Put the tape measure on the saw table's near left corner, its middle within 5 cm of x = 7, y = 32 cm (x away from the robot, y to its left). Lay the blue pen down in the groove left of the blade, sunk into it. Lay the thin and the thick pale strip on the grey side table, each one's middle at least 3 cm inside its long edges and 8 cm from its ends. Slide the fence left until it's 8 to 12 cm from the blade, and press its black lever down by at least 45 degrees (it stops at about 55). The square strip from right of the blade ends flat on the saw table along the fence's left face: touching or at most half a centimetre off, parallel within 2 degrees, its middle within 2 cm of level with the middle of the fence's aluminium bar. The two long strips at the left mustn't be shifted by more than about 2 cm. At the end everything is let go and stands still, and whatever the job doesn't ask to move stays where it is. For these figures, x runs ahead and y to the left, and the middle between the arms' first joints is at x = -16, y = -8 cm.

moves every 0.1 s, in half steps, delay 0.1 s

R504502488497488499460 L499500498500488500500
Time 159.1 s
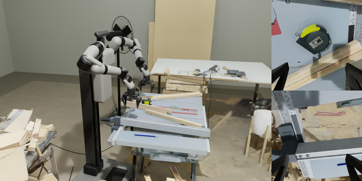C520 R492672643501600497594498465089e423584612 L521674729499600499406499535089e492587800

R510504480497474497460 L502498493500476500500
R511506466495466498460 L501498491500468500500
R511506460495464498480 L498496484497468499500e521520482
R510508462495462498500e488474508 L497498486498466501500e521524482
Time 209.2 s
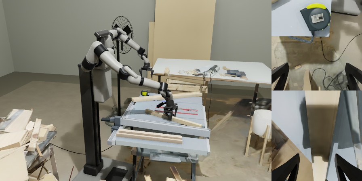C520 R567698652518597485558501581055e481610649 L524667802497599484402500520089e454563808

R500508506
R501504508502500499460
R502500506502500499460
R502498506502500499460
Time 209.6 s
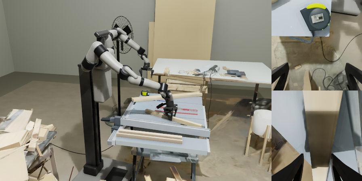C520 R567699652518597486558501581032e482610650 L524667802497599484402500520089e454563808

R501498504502500499478
R501500502502500499478
R501500502502500499477
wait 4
R501478502
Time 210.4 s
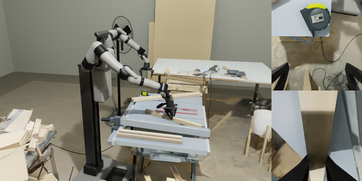C520 R567699652518597486558501581023e482610650 L524667802497599484402500520089e454563808

R500458500
R496456514496488501490
R497464529495480498490
R488484551496476499490
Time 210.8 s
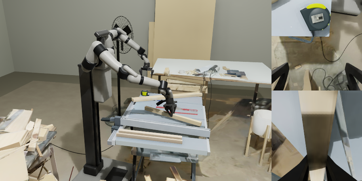C520 R567694656519598489555499584023e480608647 L524667802497599484402500520089e454563808

R485494559498480501490
R487494558498480501490
R487494558498480501490
R487498553496480501490
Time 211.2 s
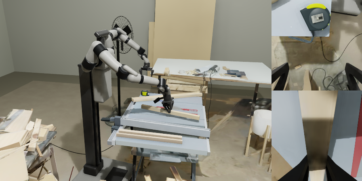C520 R564693668520598492543498590023e479608646 L524667802497599484402500520089e454563808

R488498551496482501490
R493498539497486499490
R495508527497486499490
R496518514496490499490
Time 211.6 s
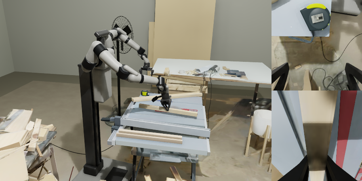C520 R562693677521598494532499595023e480609647 L524667802497599484402500520089e454563808

R498522511497492499490
R496520514498492501490
R498510507498494501490
R501506504
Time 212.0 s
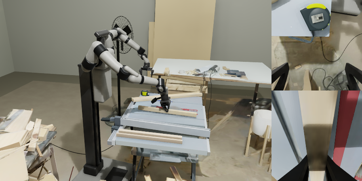C520 R561697679521598495527500596023e480610649 L524667802497599484402500520089e454563808

R503506501
R501510502
R500512500
R502512499
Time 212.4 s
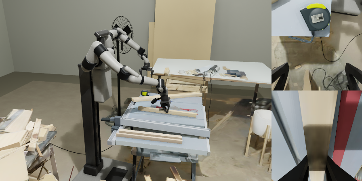C520 R561698680521598495526500596023e481611650 L524667802497599484402500520089e454563808

R502508499
R501504502
hold
hold
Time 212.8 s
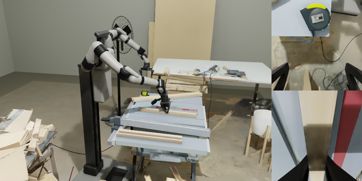C520 R561699680521598494526500597023e481611651 L524667802497599484402500520089e454563808

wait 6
R499504498500500500524
R499504498500500500524
R497502499500500500522
hold
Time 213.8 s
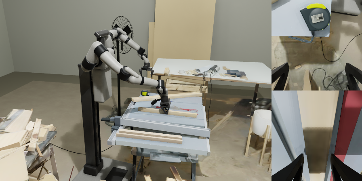C520 R561700680521598495526500597043e481612651 L524667802497599484402500520089e454563808

R501496497
hold
hold
R502476499
R502452499
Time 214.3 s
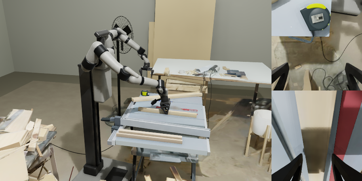C520 R561700681521598495526499597045e481611651 L524667802497599484402500520089e454563808

R495438491498504501460
R485440482499508503460
R463462467499516504468
R448478455500520506488
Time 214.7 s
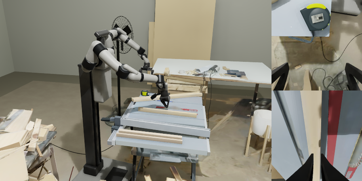C520 R559688681521598496529498596005e478607645 L524667802497599484402500520089e454563808

R437492448499522509500
R436496446499522509500
R436494451500522506500
R437492454500524506500
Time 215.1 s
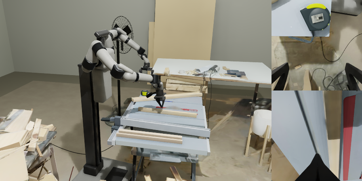C520 R548686674516599495542498591000e470603633 L524667802497599484402500520089e454563808

R436494453501524508500
R436494453503524509500
R436494453501524508500
R435496453501524508500
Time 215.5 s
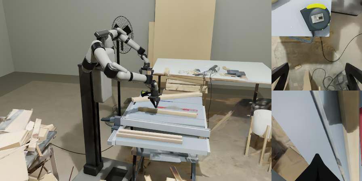C520 R536684666511599495556498583000e460599625 L524667802497599484402500520089e454563808

R433494456501524508500
R435494455501524508500
R435494455501522508500
R433494456503522508500
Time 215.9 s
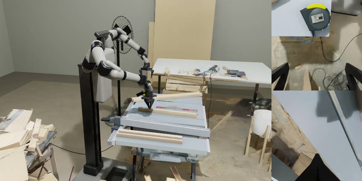C520 R524682659505600496569500573000e451594619 L524667802497599484402500520089e454563808

R434494458503520508500
R436492457502518506500
R439492460502518506500
R439492460502522506500
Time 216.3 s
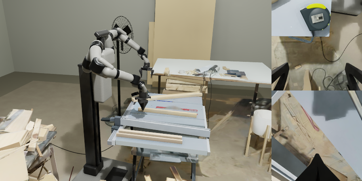C520 R511681651500600497577502564000e440588615 L524667802497599484402500520089e454563808

R442494463505528507500
R441494466507532508500
R446494466506532506500
R444496467506532506500
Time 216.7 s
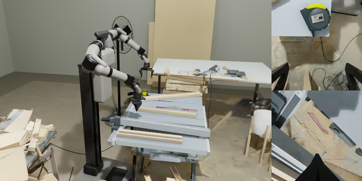C520 R500680644495600500588504548000e430583613 L524667802497599484402500520089e454563808

R441498466508530504500
R438498463508526504500
R435498461506522504500
R438496463505518502500
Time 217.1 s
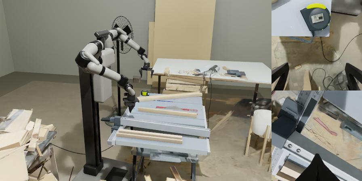C520 R489679637492600506595505531000e420578614 L524667802497599484402500520089e454563808

R437496465507518502500
R436496463507522502500
R437502465507524502500
R440508468508526504500
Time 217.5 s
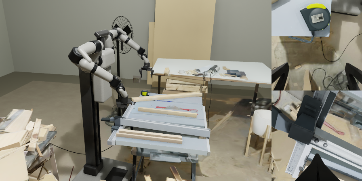C520 R476679630492599511598506518000e410573616 L524667802497599484402500520089e454563808

R462508482505518502500
R471522485503510503500
R475532490503506501500
R473538490503506501500
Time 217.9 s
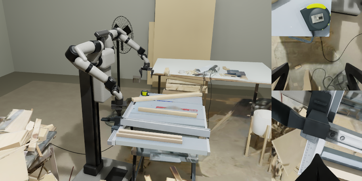C520 R470681625493599514600506508000e406571618 L524667802497599484402500520089e454563808

R482526498
R490522497
R496522501
R494524502
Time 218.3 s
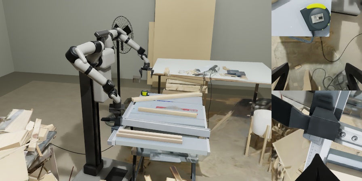C520 R467685624493599515600506505000e407573617 L524667802497599484402500520089e454563808

R494520502
R496518499
R496516501
R496516501
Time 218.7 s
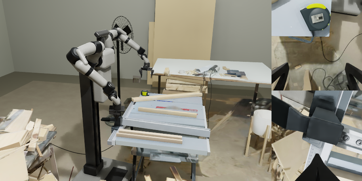C520 R467689624493599515600506506000e408574616 L524667802497599484402500520089e454563808

R496516501
R496514499
R496510499
R496506499
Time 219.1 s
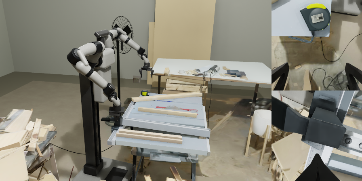C520 R467690625493599516600506506000e409575616 L524667802497599484402500520089e454563808

R496506499
R496506499
R497504499
hold
hold
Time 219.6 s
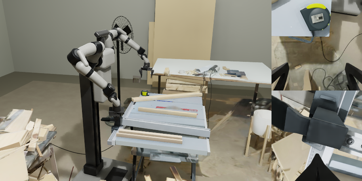C520 R466691624493599515600506506000e409576615 L524667802497599484402500520089e454563808

hold
R501502510
R504502522501502502500
R506500534
R509498537
R508498542
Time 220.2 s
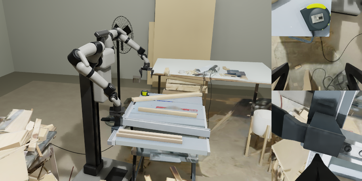C520 R467692628493599515600507505000e410576615 L524667802497599484402500520089e454563808

R510498547
R513496572
R519496595508494499500
R521496607510492499500
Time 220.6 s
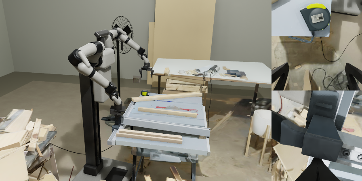C520 R468692631492599511600508501000e411577615 L524667802497599484402500520089e454563808

R522496609510492499500
R520496605508494499500
R522496603508494499500
R520496603508494499500
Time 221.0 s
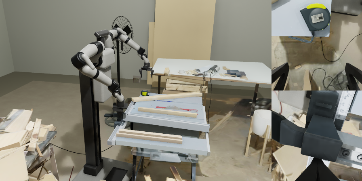C520 R471692647492599512600508502000e416581614 L524667802497599484402500520089e454563808

R519494606508494499500
R519494606510494499500
R518494604510494499500
R517494602510494499500e566532506
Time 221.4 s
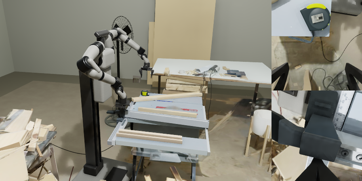C520 R475692661492599511600508502000e425588613 L524667802497599484402500520089e454563808

R517494602508494499500e572532511
R518492598508494499500
R515494590508494497500
R508494571508494499500
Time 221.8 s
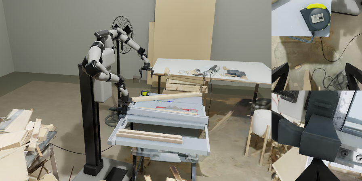C520 R478693675492599512600507502000e436594614 L524667802497599484402500520089e454563808

R506494564508496499500
R505494556507498502500
R505494556507496502500e538514516
R502494546507496502500e533506514
